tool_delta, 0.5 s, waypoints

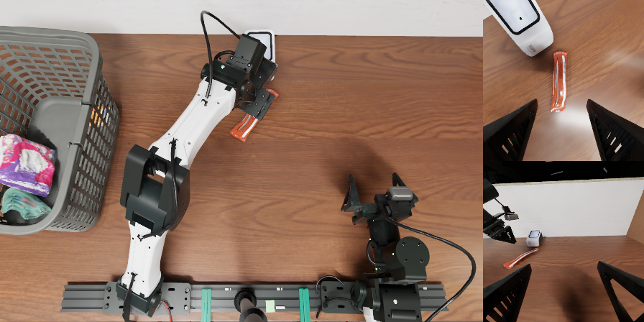R 294 706 213, -4 5 100, 100 1 4, 94. L 41 766 438, 27 90 34, 82 -3 -57, 71. Camera 902, 1 94 34, 100 -2 0

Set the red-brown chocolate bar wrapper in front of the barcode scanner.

R500500500500500500500 L498497497499501499501
